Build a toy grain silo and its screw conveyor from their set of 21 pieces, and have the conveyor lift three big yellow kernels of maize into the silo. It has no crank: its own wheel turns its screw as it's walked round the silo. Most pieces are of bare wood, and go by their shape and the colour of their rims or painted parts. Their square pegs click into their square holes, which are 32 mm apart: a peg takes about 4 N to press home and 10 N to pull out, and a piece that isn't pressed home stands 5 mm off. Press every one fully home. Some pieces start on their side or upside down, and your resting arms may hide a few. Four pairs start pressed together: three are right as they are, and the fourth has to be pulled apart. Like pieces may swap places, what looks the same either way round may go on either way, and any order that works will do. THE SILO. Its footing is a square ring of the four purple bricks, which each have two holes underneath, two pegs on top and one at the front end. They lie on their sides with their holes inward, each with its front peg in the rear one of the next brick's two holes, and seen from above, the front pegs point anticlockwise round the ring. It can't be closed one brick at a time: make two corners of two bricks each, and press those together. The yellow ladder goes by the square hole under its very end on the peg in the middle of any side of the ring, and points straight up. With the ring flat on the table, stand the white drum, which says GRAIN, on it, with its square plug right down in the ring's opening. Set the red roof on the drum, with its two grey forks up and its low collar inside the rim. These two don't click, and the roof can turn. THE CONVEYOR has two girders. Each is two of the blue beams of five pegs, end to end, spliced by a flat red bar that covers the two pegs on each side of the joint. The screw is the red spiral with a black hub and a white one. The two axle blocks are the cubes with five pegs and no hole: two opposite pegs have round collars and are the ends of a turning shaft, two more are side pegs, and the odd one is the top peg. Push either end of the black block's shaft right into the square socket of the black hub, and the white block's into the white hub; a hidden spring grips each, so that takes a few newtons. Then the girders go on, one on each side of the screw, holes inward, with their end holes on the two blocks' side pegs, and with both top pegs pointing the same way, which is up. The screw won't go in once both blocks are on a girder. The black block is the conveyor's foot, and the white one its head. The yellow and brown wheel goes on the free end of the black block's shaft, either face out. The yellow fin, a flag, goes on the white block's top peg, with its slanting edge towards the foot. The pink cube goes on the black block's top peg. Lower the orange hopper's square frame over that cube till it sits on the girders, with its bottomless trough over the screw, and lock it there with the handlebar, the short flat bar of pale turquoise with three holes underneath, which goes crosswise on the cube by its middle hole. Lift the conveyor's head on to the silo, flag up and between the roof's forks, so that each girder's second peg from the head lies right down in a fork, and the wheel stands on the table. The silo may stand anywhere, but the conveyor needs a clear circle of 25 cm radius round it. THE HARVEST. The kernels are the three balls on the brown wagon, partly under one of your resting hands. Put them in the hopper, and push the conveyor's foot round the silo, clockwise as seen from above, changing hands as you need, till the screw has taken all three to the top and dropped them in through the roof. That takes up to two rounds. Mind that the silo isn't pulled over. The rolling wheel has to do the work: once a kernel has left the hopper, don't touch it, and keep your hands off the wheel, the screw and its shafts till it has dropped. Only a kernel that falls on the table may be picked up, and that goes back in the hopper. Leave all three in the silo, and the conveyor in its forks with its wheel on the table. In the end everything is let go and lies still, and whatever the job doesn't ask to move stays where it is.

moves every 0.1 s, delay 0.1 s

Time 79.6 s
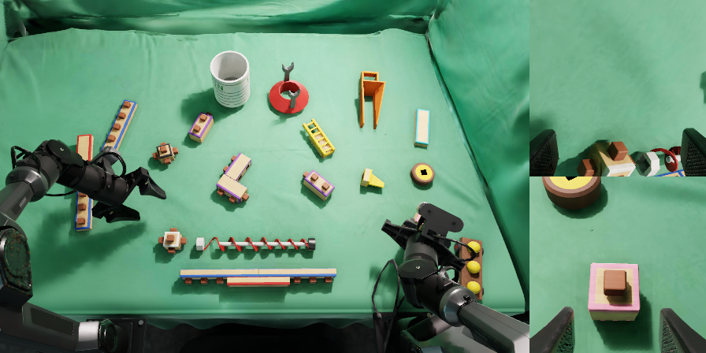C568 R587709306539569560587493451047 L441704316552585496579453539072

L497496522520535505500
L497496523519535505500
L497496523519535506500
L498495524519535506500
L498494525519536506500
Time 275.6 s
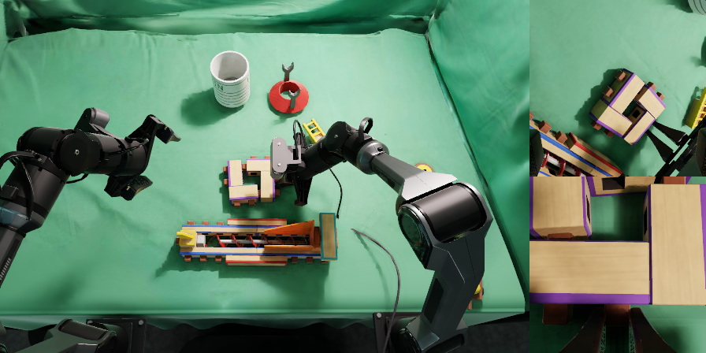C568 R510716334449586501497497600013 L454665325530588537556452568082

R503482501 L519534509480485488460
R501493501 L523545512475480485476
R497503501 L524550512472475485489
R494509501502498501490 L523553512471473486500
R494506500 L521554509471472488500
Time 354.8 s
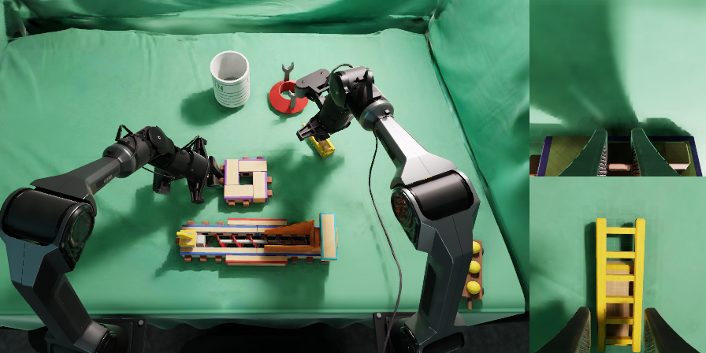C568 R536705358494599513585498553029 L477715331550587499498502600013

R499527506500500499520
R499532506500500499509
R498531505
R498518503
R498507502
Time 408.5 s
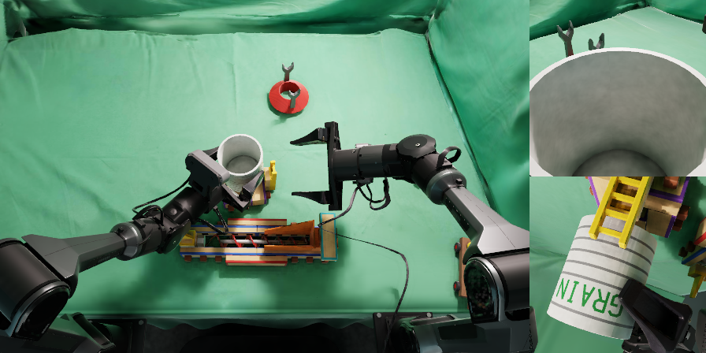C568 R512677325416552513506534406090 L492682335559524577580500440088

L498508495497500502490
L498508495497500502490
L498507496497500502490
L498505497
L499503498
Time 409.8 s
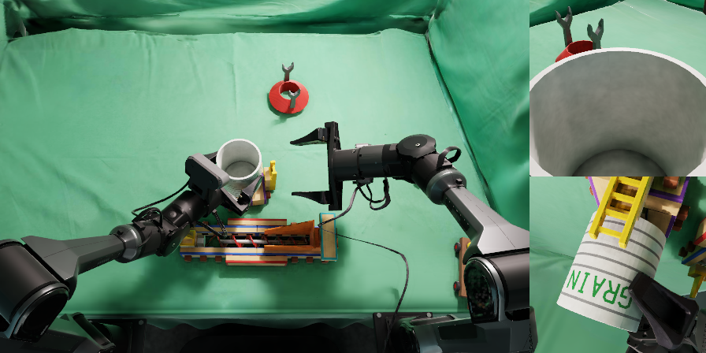C568 R512677325416552513506534406090 L491685333558528577580499440088

L501509501
L501510501
L501513501
L500516501
L500513501
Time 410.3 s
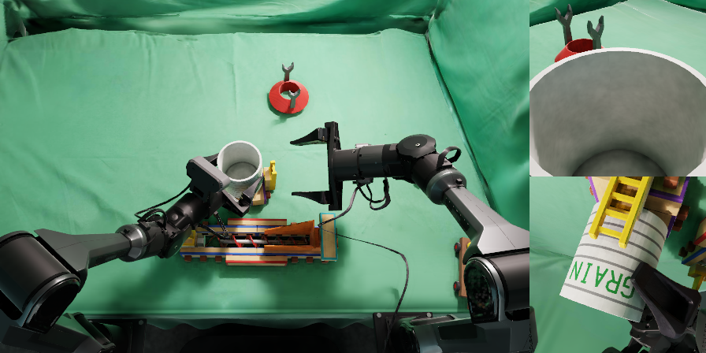C568 R512677325416552513506534406090 L492687334558526577580499440088

L499512500
L499507500
L499503500
L499503500
L499503500
L499503500
L499503500
L499503500
L499503500
L499503500
L499502500
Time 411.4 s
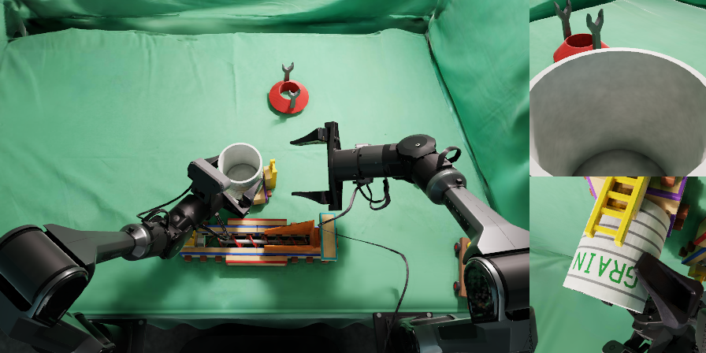C568 R512677325416552513506534406090 L492690334558527577580499440088

hold
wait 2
L501501502
L502502503
L504501504
L505500505
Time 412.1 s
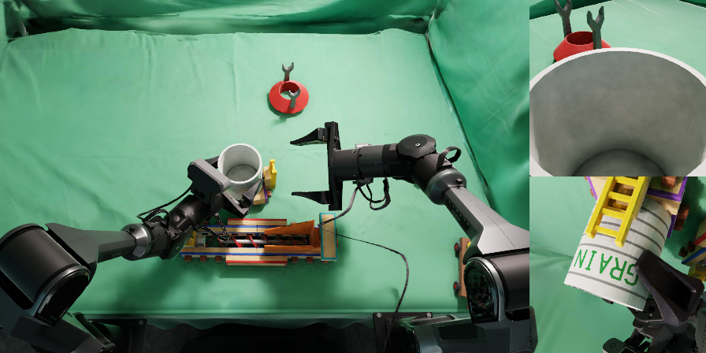C568 R512677325416552513506534406090 L491690334558527577580499440088

L507500506
L508500507
L509500507
L509501506
L507501504
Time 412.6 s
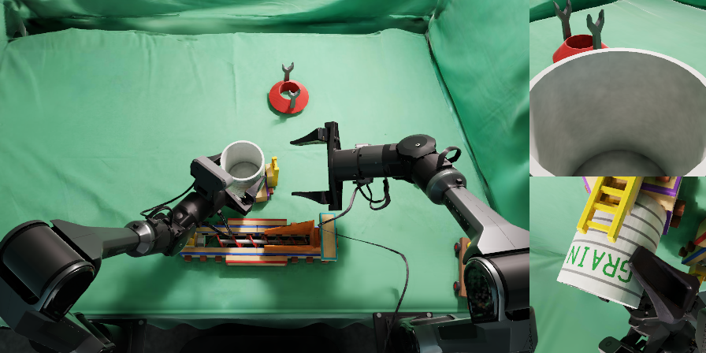C568 R512677325416552513506534406090 L493690336558526577580499441088

L506501503
L505501501
L505501501
L505501501
L505501501
L504501500
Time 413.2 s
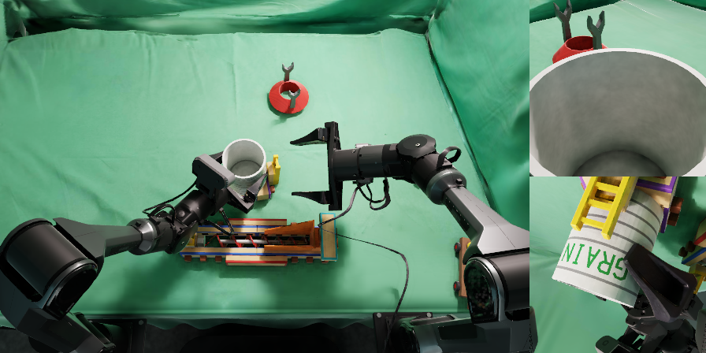C568 R512677325416552513506534406090 L494690336557526578581499441088

L503501499
L502500499
hold
hold
hold
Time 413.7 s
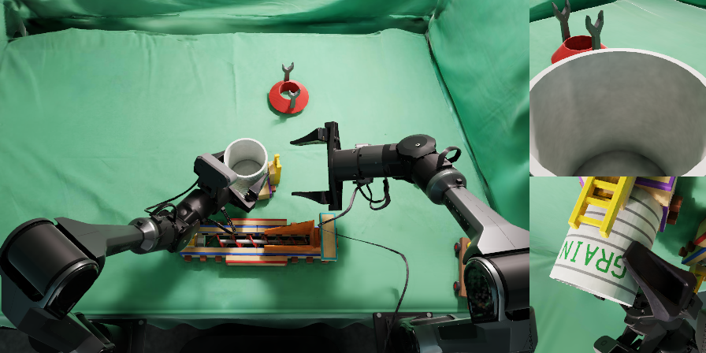C568 R512677325416552513506534406090 L494690337557527577581499441088

hold
R500500500500500500460 L501500499500500500514
R500500500500500500460 L500500499500500500513
R500500500500499500460 L500500499500500500510
R500500500500499500474 L497502501
R500500500500500500487 L497502501
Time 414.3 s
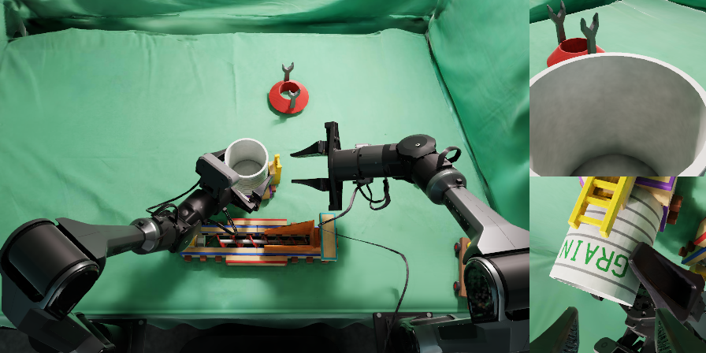C568 R512677325416552513506534406038 L495690336558526577580499440099

L497502501
L497502501
L497502501
L497501501
R501509507506499494500 L489498490
R503518513512498489500 L480495479
R506529522520496480500 L478493476
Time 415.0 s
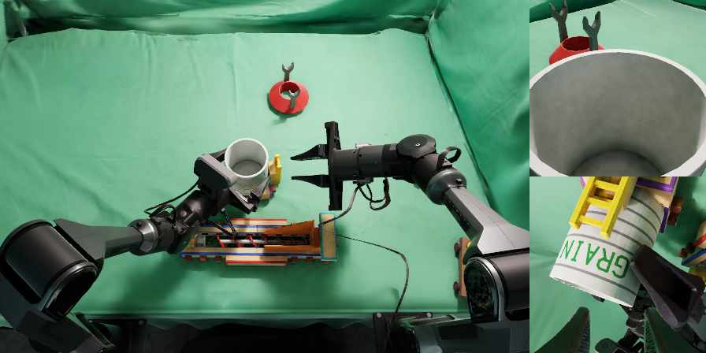C568 R512678326417553514507536407030 L493690335558527577580499440099

R508537528525494474500 L481492478
R510538532529492470500 L489495487
R511535534530490469500 L494497493
R512530534530489468500 L498498497
R513526534530488468500 L499498498
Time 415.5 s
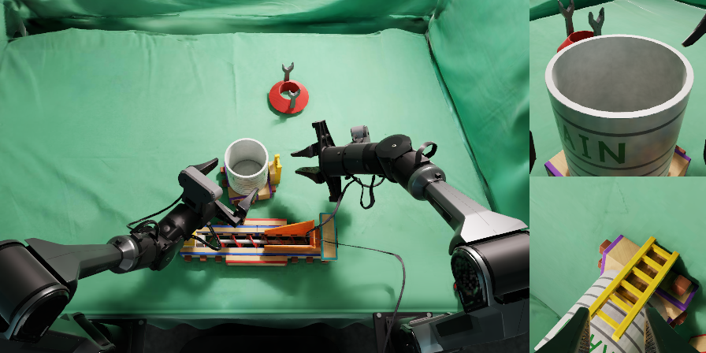C568 R515693336435571529533560427030 L488688328557527577580499441099

R513521534529488467500 L499499498
R512517535529487467500
R511511535529487467500
R510506534529486467500
R508501533529486467500
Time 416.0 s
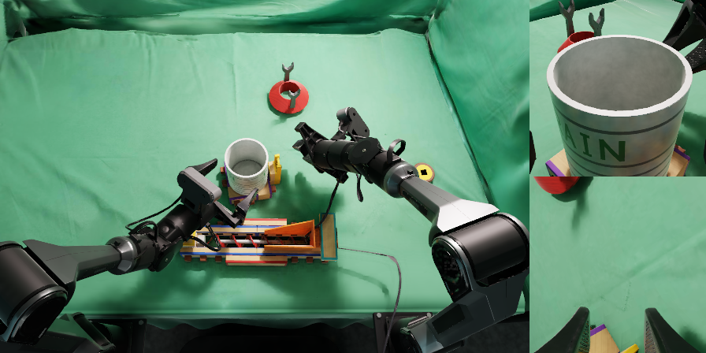C568 R520703349459577549569561461030 L488688328557527577580499441099

R506497533529485467500
R504492533528486467500
R501487532528486466500
R498483530528487466500
R497480527528488467500
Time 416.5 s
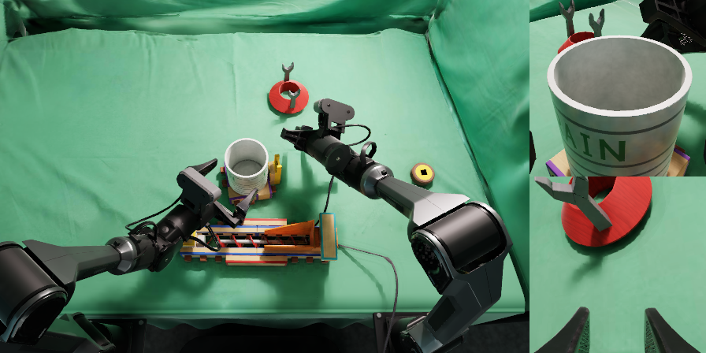C568 R523704361478568570595533499030 L488687328557527577580499441099

R495481527525490471500
R493482527523491474500
R492489527516494483500
R493496526510496491500
R495498518506498496500
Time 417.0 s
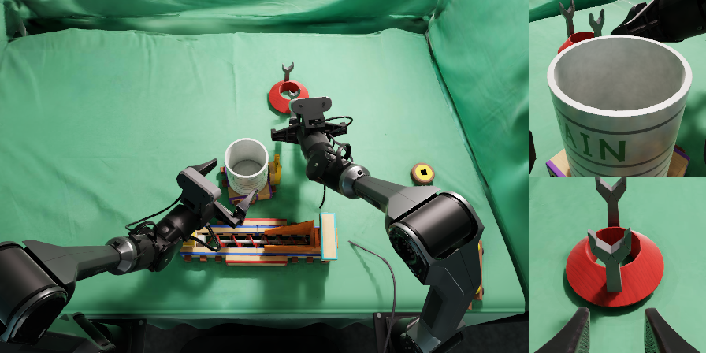C568 R521700372486551585599498517030 L488687328557527577580499441099

R498496510504499498500
R500494506503500499500
R501493506504501499500
R501494505503501499500
R501494505503501499500
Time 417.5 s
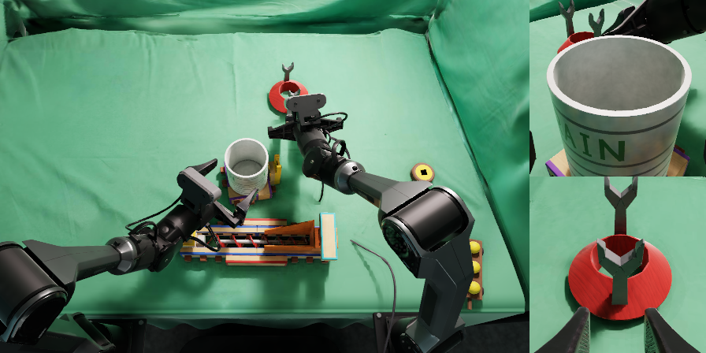C568 R520701374486550585598497518030 L488687328558527577580499441099

R500495504
R500497502
hold
hold
hold
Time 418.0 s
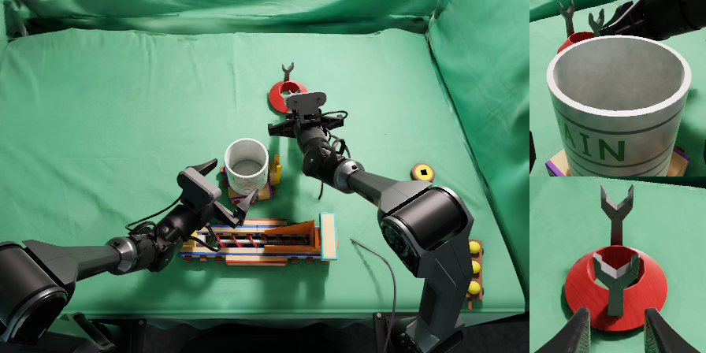C568 R520699375487548587598496517030 L488687328558527577580499441099

hold
hold
R498506512
R497512524499499500500
R496515527
R498515524
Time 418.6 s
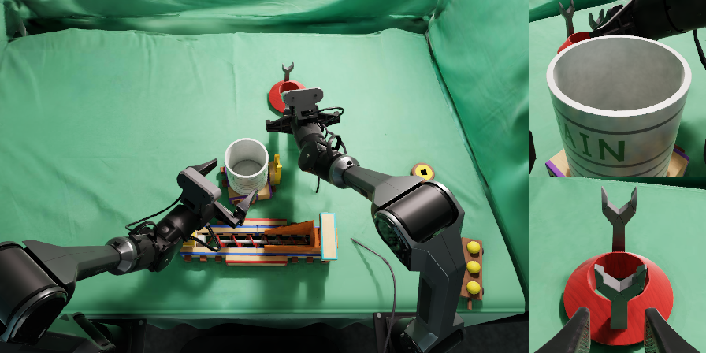C568 R519701380487548587599496517030 L488687328558527577580499441099

R498510514
R498505506
R499501501
hold
hold
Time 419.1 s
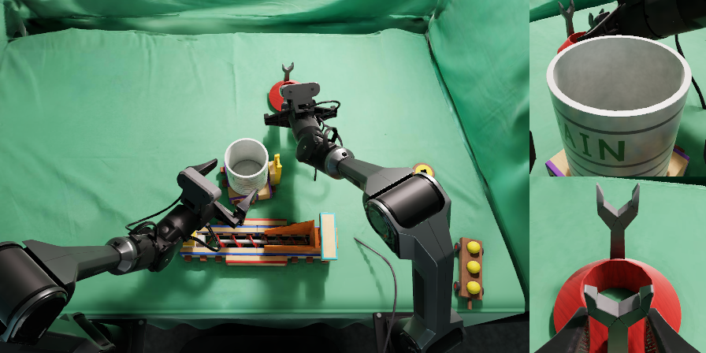C568 R518705385487549586599496517030 L488687328558527577580499441099

R500501500499498499471 L500500500500500500491
R500500500500498500471 L500500500500500500491
R500500500500499500486
R500499500500500500490
R501499500500501500490
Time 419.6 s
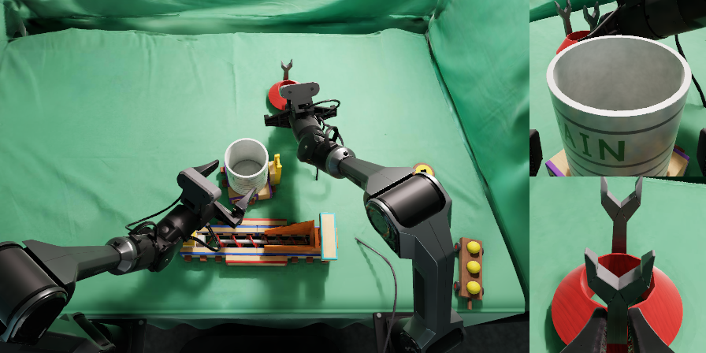C568 R518705385485549586598496519011 L488687328558527577580499441091

R501499500500501500490
R501485500 L493486497502499498500
R500471499 L485472493503498496500
R494449497501495502490 L476454491505496492500
R487430497503489503490 L470446490505494490500
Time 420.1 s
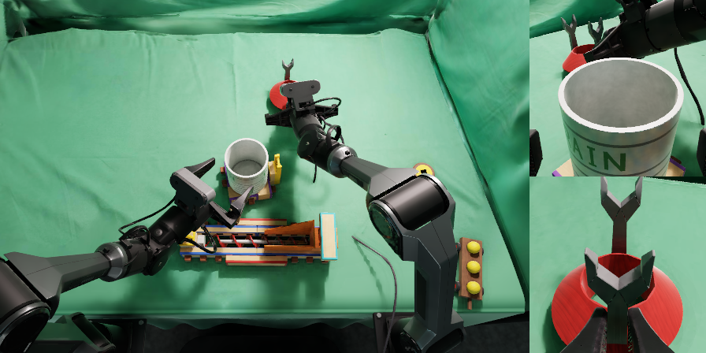C568 R518702384486551585598495519011 L486680326558520579581499441091

R479421492505481502490 L467440491505493488500
R474421487506475501490 L466438491505493486500
R471428477506469499490 L466437491505493485500
R469433468506465498490 L467436491505493485500
R469446457506462496490 L468435491504494485500
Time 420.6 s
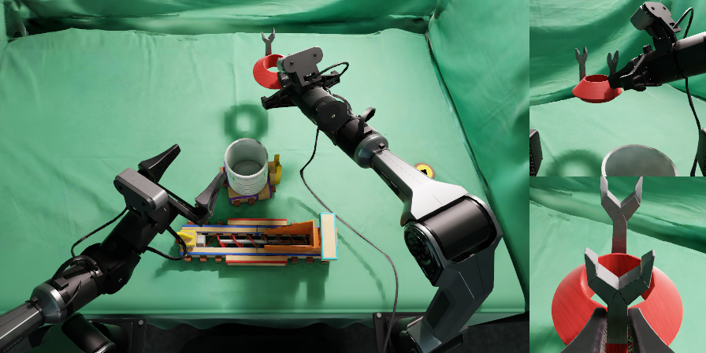C568 R509673379460546579588496548011 L473651321553499585584490447091

R471456450505461496490 L468431491503494485500
R475474440503460496490 L469435494495495485500
R478487433501460496490 L470440496487496486500
R484501427498461498490 L483478507474498493500
R488511424496463499490 L495514515465500499500
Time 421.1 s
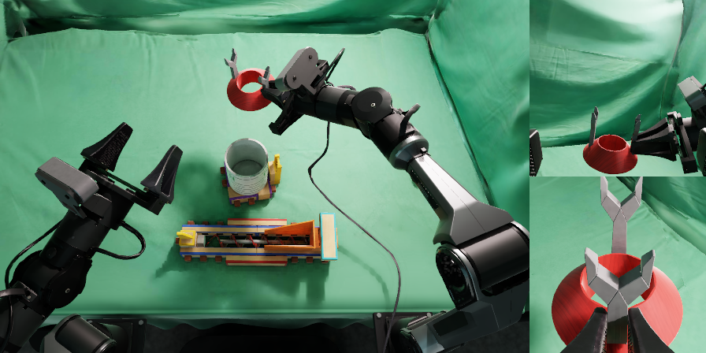C568 R499661354424548545546489588011 L458621317544490589584470455091

R493518434494470501490 L505546518460502503500
R495520444494476502490 L511565520457503505500
R497518466496486503490 L512572516457503506500
R498516482498493503490 L511572513459503507500
R498508493499498503490 L508565509463502506500
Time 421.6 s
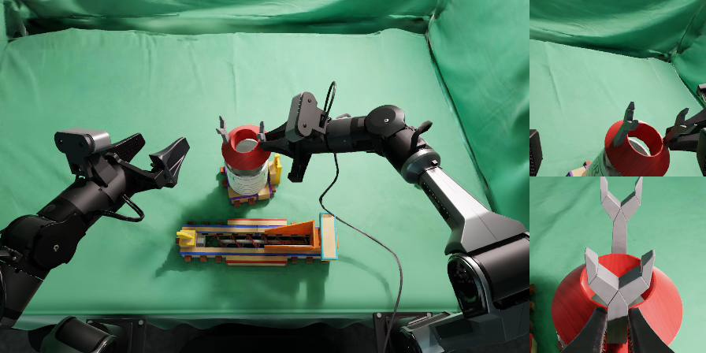C568 R499669334416551518518495598011 L461643324546536581585454473091

R498502497499499503490 L507559507466501505500
R498500498 L505544504474500503500
R498500498 L503532504480499502500
R498501498 L502522504486499501500
R498501498 L501516504489499501500
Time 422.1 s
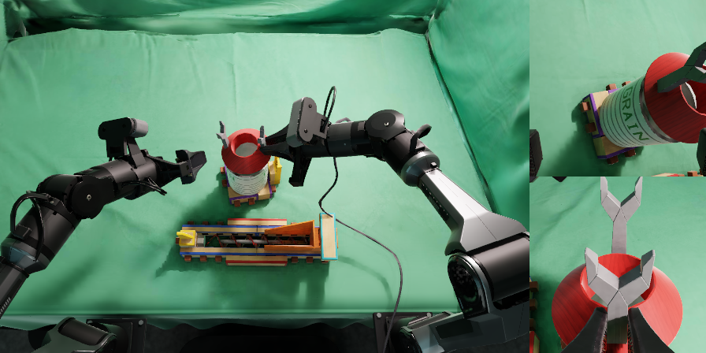C568 R499670333415549517517495598011 L464666327544568559587452491091

R498501498 L500510503493500501500
R499500498 L499505502495499500500
R499500498 L499502501497499500500
hold
hold
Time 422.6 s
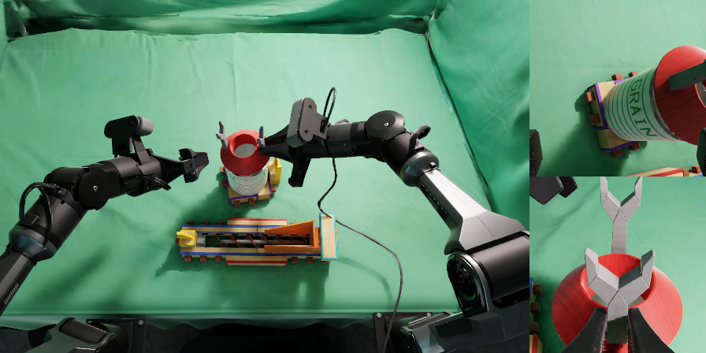C568 R498670333414549517517496598011 L464669327543571556587452493091

L498501502
L499501501
hold
hold
hold
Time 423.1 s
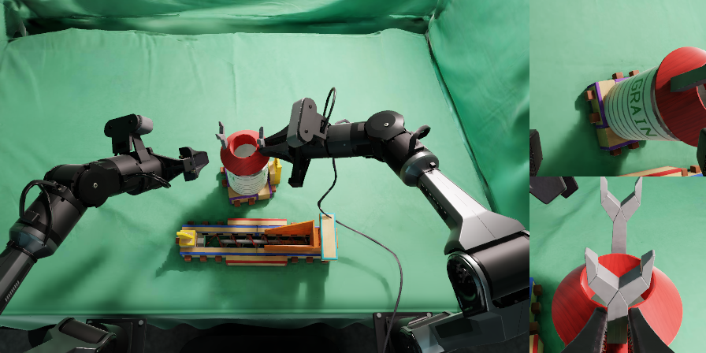C568 R498670333414548516517496599011 L464669327543572555587451495091

hold
R502503499501500503490
R503506499502500506490
R504507499502500508490
R503507499503500509490
R502503500502500506490
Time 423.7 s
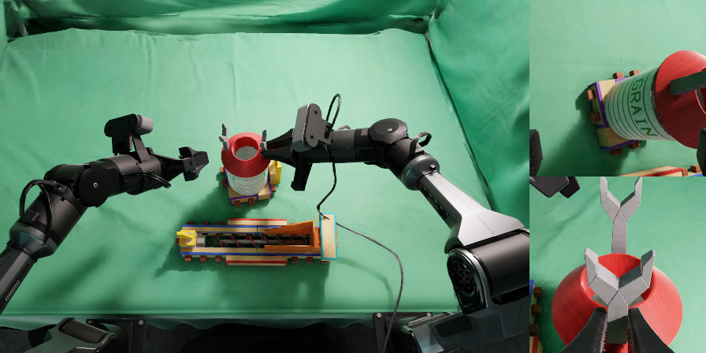C568 R499673332411543517517497598011 L464669327543572555587451495091

R501500500502500504490
hold
hold
hold
hold
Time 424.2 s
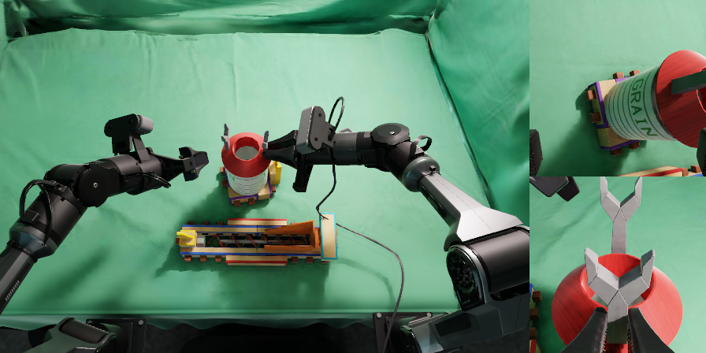C568 R499673333410540517517497598011 L464669327543572555587451495091

R500502500500500500490
R500505500
R500506500
R500508500
R500507500499500499490
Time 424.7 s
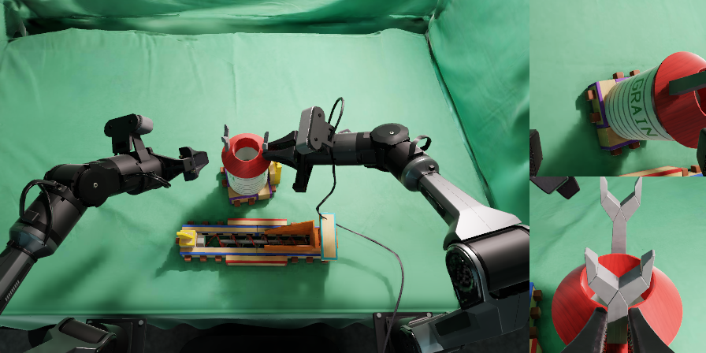C568 R499674333410540517517498598011 L464669327543572555587451495091

R500505500
R500504500
R500504500
R500504500
R500504500
R500503500
R500503500
R500503500
R500502500
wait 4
R500504500501500498490
R500506500
R500505500
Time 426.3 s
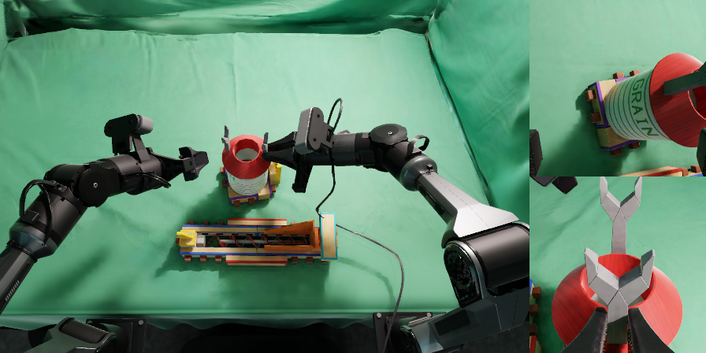C568 R499675333410541517517498598011 L464669327543572555587451495091

R500503499
R501503499
R501503500
R501503500
R501503500
R501503500
R501502500
R501502500
R501502500
R501502500
R501502500
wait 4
R500501500500500500540
R500501499500500500540
R499499499500500501540
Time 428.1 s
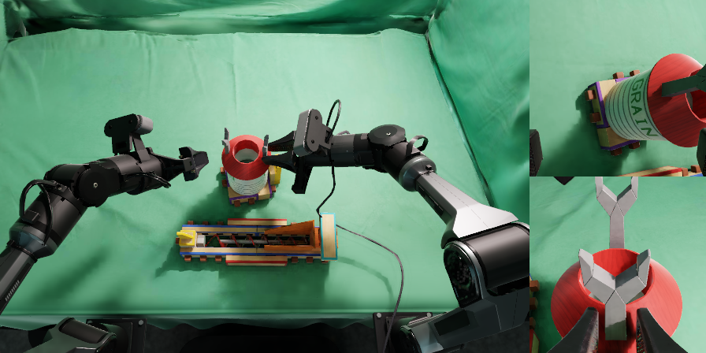C568 R500677333412544517517497598031 L464669327543572555587451495091

R498493500500499503529
R498493500500499503515
R497493500500499503505
R497494500
R498494501
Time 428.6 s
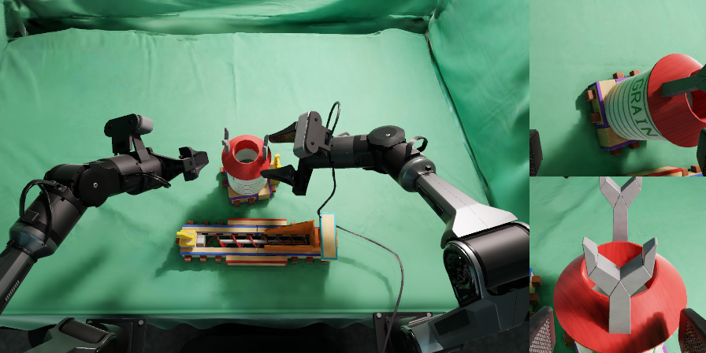C568 R500678332412544516517498599070 L464669327543572555587451495091

R499496501
R511492498499501501500
R523488496497502501500
R538491495487507498500
R547498493477510495500
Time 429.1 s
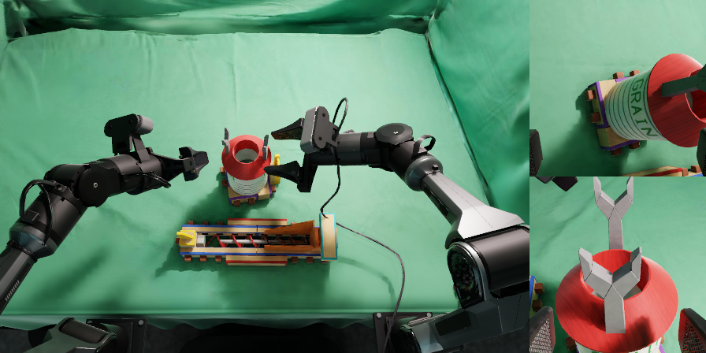C568 R503674333411542517519501598070 L464669327543572555587451495091

R553518496471512487500
R556532501470513481500
R561538504472514476500
R566541506473516474500
R571539506475519473500
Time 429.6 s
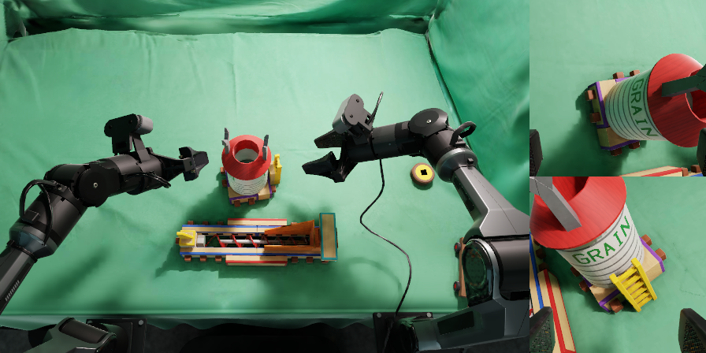C568 R528684333428568511543532585070 L464669327543572555587452495091

R574535506477521472500
R577530505480523472500
R580526505482524473500
R582521504484526473500
R584518502485527473500
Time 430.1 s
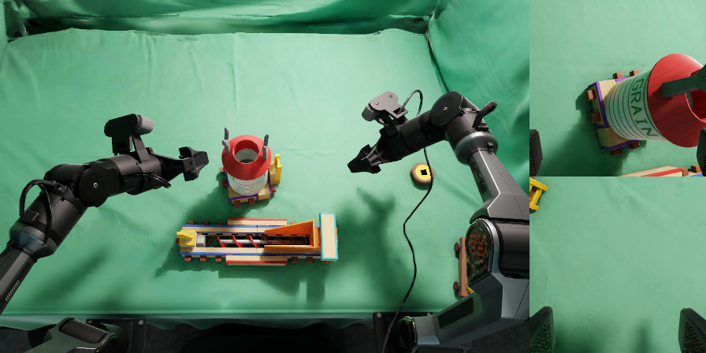C568 R555694336458590507574530559070 L464669327543572555587452495091

R584512500488528473500
R583508499490528473500
R572509499493524476500
R562512498495521479500
R540517499498512486500
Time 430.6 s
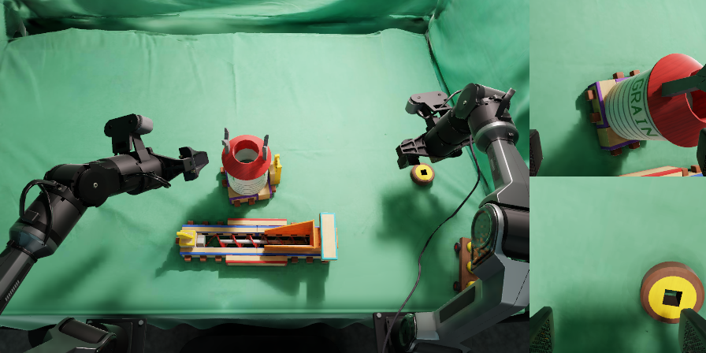C568 R586699337493600501597507524070 L464669327543572555587452495091

R523519501500506492500
R512514502501501496500
R507509501
R507505500
R507504500
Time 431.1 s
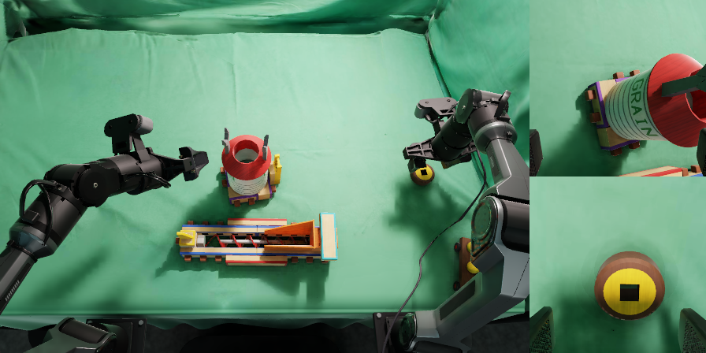C568 R592703337500600499599500516070 L464669327543572555587452495091

R507503500501500497500
R507503500
R506502500
R504501500
hold
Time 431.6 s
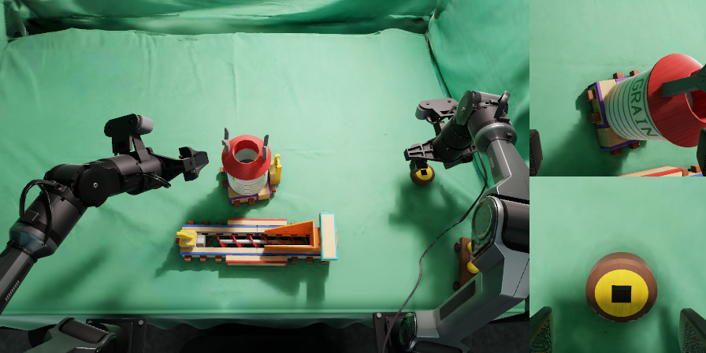C568 R594704337502600500599498517070 L464669327543572555587452495091

hold
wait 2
R501514501
R502528501
R502533501
R501531500
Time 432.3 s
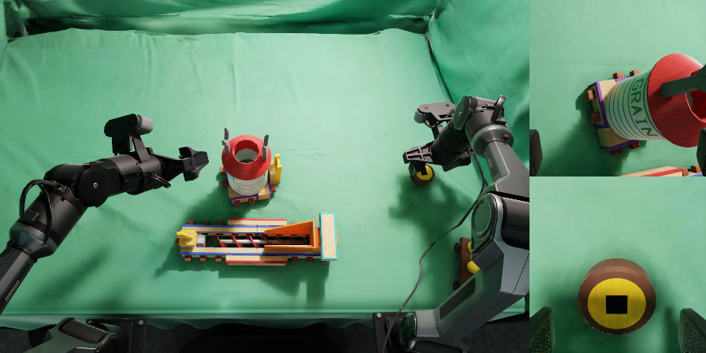C568 R594709337502600500599498516070 L464669327543572555587452495091

R501518501
R500508501
R500502501
hold
hold
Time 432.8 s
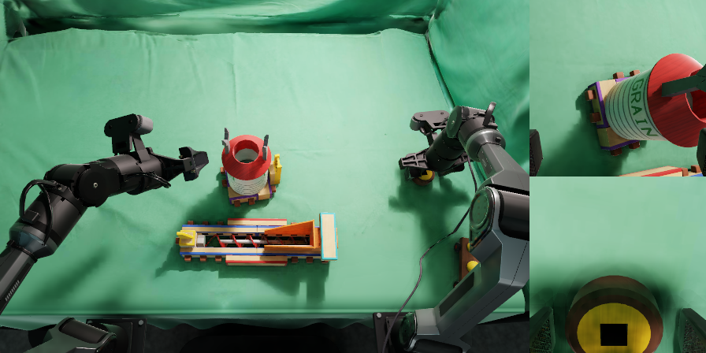C568 R595715337502600500599498516070 L464669327543572555587452495091

hold
R500501500500499500460 L500500500500500500509
R500501500500499500460 L500500500500500500509
R500501500500499500460 L500500500500500500505
R500501500500499500460
R500501500500499500460
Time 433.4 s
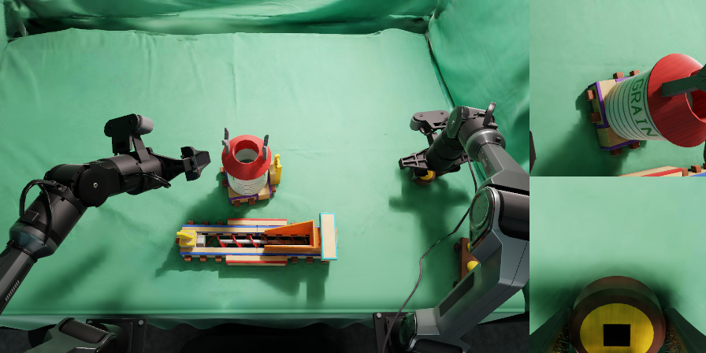C568 R595715337502600500599498516051 L464669327543572555587452495099

R500501500500500500460
R499488500 L506488493504507502500
R499476500 L511477486509513504500
R499470500 L520472477513523509500
R499466501 L528472469515531514500
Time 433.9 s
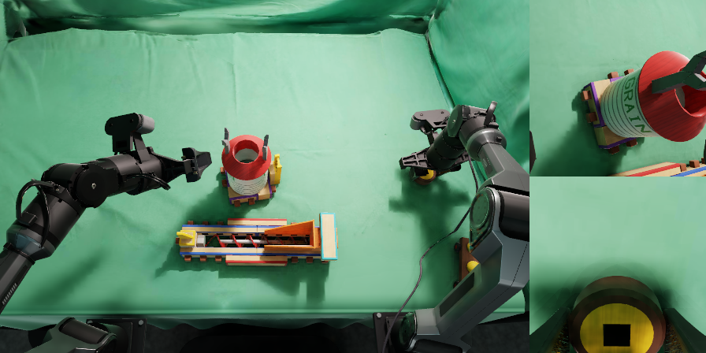C568 R595712337502600500599498517051 L467664325546570554588455483099

R499474501 L530484465513535518500
R499483501 L529496464511537520500
R499489501 L527512465507537522500
R500491501 L526524467504536524500
R500491502 L524536470500535526500
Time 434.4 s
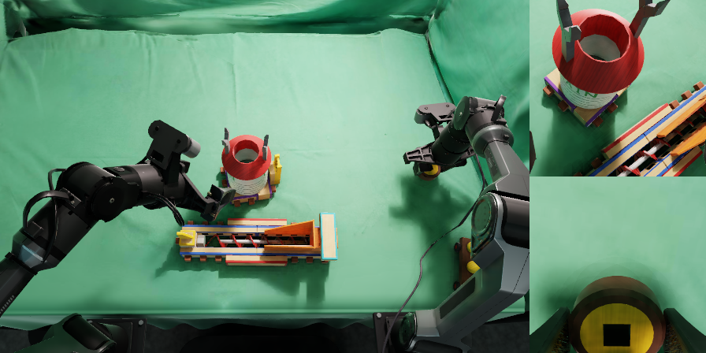C568 R595708337502600500599498517051 L480662313551576541578480440099

R500492502 L522542471499534527500
R500495501 L520546473498534528500
R499497500 L520548475497534528500
L522550478496534527500
L524551480496533527500
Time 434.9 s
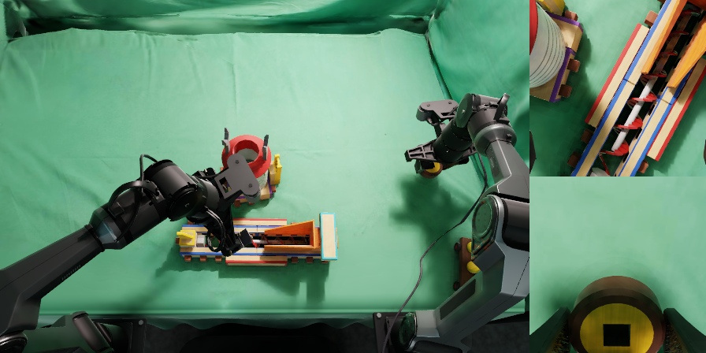C568 R595706337502600501599497516051 L490681302532593516545500411099

L526547484497530524500
L526542487498527521500
L521531491499521514500
L516521494499515510500
L512514496500510507500
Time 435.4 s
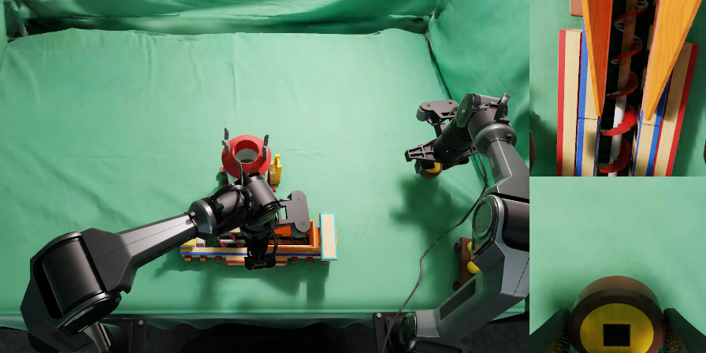C568 R595706337502600501599497516051 L501700297508600504509503400099

L510510497500508505500
L505506497500506503500
L501502496500504502500
L499500496500503502500
L499499496
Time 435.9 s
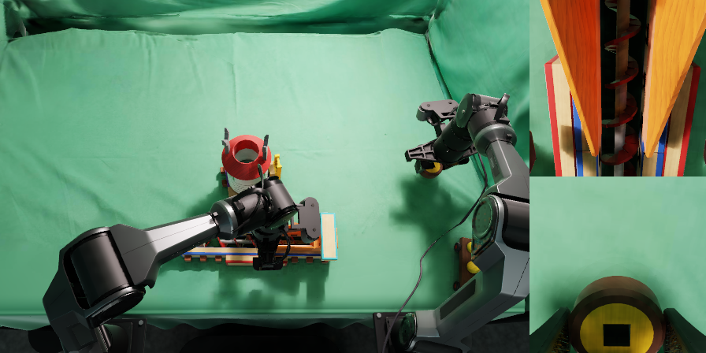C568 R595706337502600501599497516051 L505703297504600503503503400099

L499499496
L499500496
L499500497
L499500498
hold
